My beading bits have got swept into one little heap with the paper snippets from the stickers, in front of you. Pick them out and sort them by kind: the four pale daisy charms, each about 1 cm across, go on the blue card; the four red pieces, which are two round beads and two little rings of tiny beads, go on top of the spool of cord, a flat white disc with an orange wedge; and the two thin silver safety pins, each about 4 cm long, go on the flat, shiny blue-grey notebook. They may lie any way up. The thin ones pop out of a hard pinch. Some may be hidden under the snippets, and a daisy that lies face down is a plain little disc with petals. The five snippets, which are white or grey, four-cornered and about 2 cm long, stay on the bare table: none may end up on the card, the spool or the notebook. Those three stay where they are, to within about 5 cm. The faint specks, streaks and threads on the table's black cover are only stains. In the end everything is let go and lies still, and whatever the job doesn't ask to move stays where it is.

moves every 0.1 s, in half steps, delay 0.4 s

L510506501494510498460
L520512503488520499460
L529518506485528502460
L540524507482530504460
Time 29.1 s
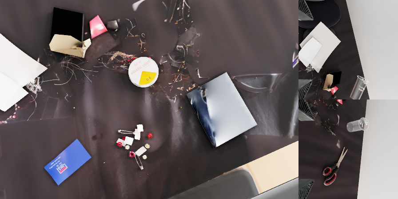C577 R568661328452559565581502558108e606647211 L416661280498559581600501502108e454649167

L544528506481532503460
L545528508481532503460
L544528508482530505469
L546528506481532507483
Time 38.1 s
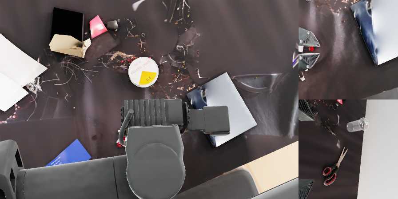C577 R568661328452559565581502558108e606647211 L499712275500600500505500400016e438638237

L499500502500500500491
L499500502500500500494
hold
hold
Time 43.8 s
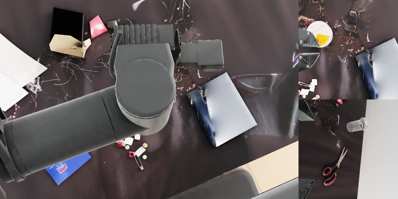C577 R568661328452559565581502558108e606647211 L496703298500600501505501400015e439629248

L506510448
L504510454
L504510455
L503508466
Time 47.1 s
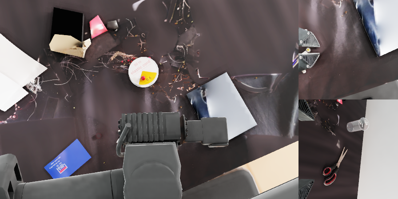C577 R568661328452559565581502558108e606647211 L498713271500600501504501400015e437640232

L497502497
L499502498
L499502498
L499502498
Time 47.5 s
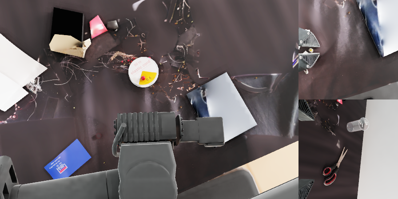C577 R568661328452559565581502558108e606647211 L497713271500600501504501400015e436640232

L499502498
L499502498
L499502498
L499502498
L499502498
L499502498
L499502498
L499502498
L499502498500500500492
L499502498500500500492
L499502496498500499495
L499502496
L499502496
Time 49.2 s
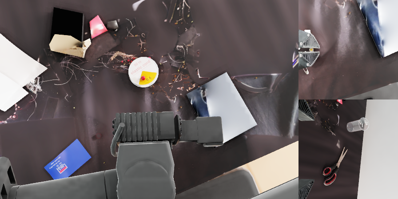C577 R568661328452559565581502558108e606647211 L496713271500600501504501400009e435639232

L502446509
L504462509
L504486509
L503496503
L505496504
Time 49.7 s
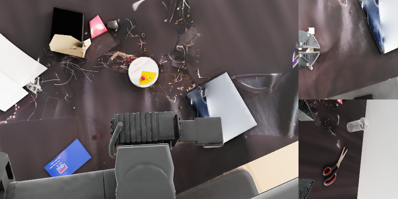C577 R568661328452559565581502558108e606647211 L496708269500600499505499400009e434638233

L505496504
L503496503
L501496502
hold
hold
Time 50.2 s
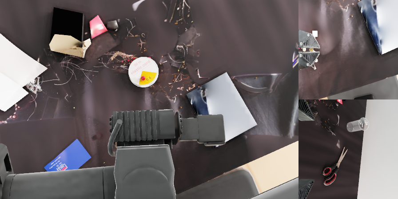C577 R568661328452559565581502558108e606647211 L496706270500600500505500400009e434636236

hold
hold
L474502497
L448504492
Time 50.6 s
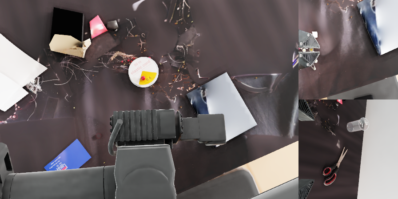C577 R568661328452559565581502558108e606647211 L496705270500600500505500400009e432635235

L431506487
L431506487
L431504487
L429504487
L431504487
L437504489
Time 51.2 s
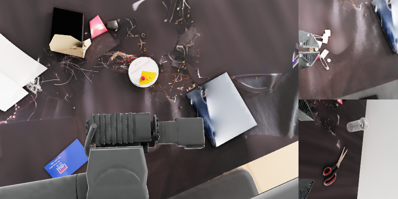C577 R568661328452559565581502558108e606647211 L486706269500600500504500400009e425634228

L458502493
L466502495
L469502494
L469502494
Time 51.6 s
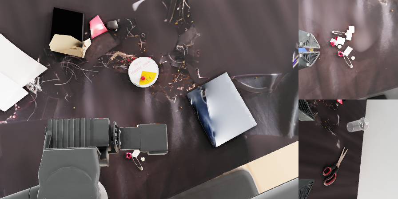C577 R568661328452559565581502558108e606647211 L471707266500600500504500400009e415630216

L482502497
L494508498
L498514499
L499518498
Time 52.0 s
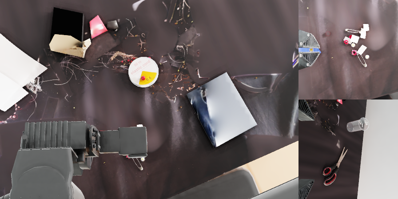C577 R568661328452559565581502558108e606647211 L465707265500600500504500400009e411628211

L498516499
L498510499
L498510499
L500512500
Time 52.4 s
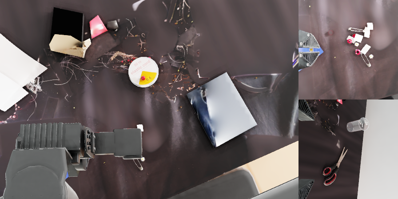C577 R568661328452559565581502558108e606647211 L464709265500600500504500400009e410628210

L500514500
L500508500
hold
hold
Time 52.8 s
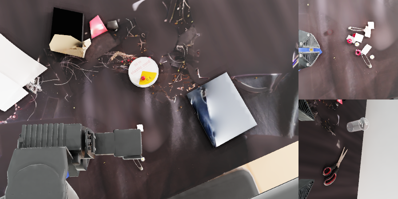C577 R568661328452559565581502558108e606647211 L463711265500600500504500400009e411628209

hold
L498502499500500500508
L498502499500500500508
L498500499500500500506
hold
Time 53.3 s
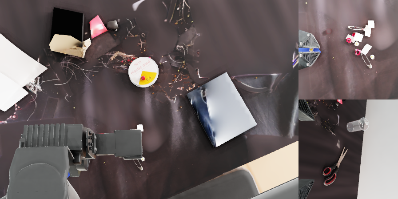C577 R568661328452559565581502558108e606647211 L464712265500600500504500400009e411629209

hold
hold
hold
L500484500
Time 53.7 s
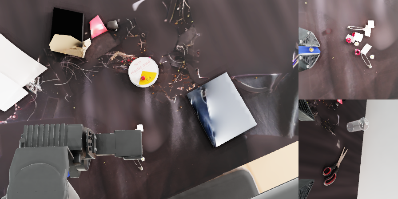C577 R568661328452559565581502558108e606647211 L463712265500600500504500400016e411628209

L500466500
L525472513
L547488519
L554496517
L532498513
L524498511
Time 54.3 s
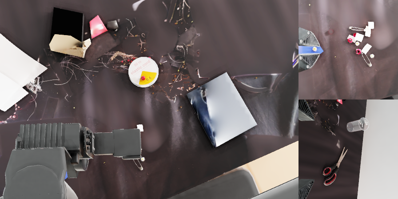C577 R568661328452559565581502558108e606647211 L464709265500600500505500400016e411628210

L522498510
L525498509
L519500507
L515500506
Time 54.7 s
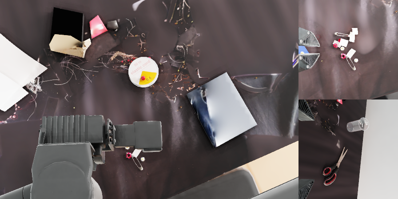C577 R568661328452559565581502558108e606647211 L472708268500600500505500400016e416631217

L513498506
L513498506
L511500505
L511500505
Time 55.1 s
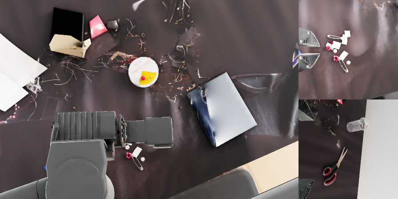C577 R568661328452559565581502558108e606647211 L476707269500600500504500400016e418632221

L507498504
L503498503
hold
hold
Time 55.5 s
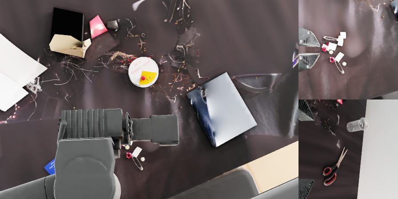C577 R568661328452559565581502558108e606647211 L478707270500600500504500400016e420633222

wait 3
L504508499
L507514498
L507514496
L503512497
L501512498
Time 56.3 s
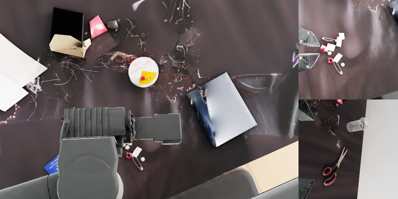C577 R568661328452559565581502558108e606647211 L479708271500600501504501400016e421634223

L501514498
L501512498
L502510499
L502508501
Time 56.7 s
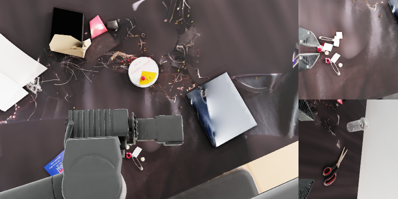C577 R568661328452559565581502558108e606647211 L480710271500600500504500400016e422635223

L502504501
hold
hold
hold
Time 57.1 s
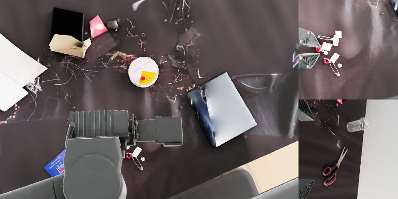C577 R568661328452559565581502558108e606647211 L480712271500600500504500400016e422635222

L500500500500500500492
L501500498500500500492
L501500498500500500494
hold
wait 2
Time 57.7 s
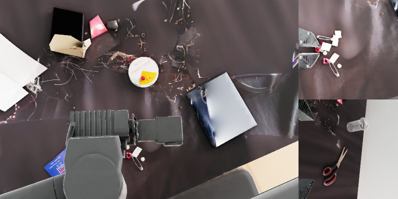C577 R568661328452559565581502558108e606647211 L480712271500600500504500400010e423636222

hold
L500492500
L500482500
L499466504
L499454504
L498470506
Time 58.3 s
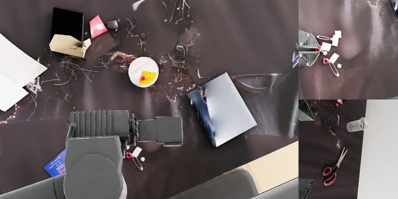C577 R568661328452559565581502558108e606647211 L480712270500600500504500400009e422635223

L498490508
L497498503
L497498503
hold
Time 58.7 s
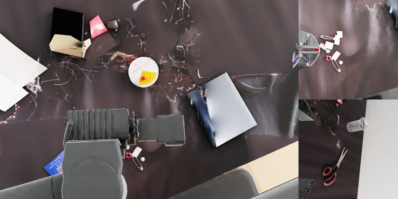C577 R568661328452559565581502558108e606647211 L480705270500600500504500400009e421633224

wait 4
L504494522
L509488542
L513484566
L514488572
L510490561
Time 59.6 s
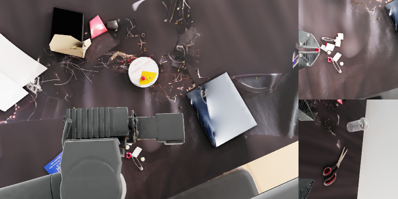C577 R568661328452559565581502558108e606647211 L480705271500600500504499400009e422633227

L510494561
L515498568e527486547
L512496561e523482544
L510496563
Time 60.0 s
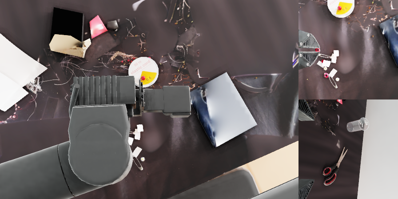C577 R568661328452559565581502558108e606647211 L483703282500600500504500400009e425632233

L511504559
L511502557
L506502533
L505502528
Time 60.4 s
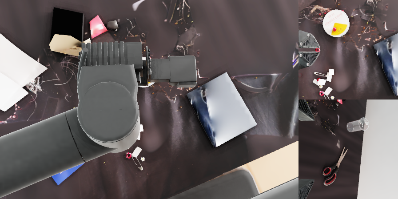C577 R568661328452559565581502558108e606647211 L486703295500600500504500400009e431630241

L505506528e513488522
L505504526e513486522
L500508515
L501516504
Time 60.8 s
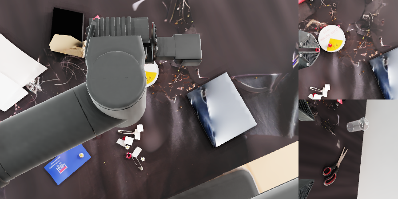C577 R568661328452559565581502558108e606647211 L487703303500600500504500400009e435629245

L502518499
L502516499
L502510499
L501510498
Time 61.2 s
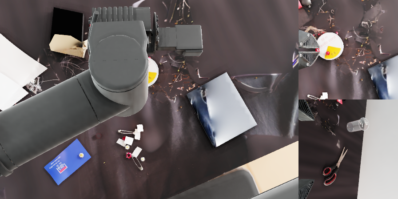C577 R568661328452559565581502558108e606647211 L488704307500600501504501400009e437628248

L502512501
L502514499
L502508499
hold
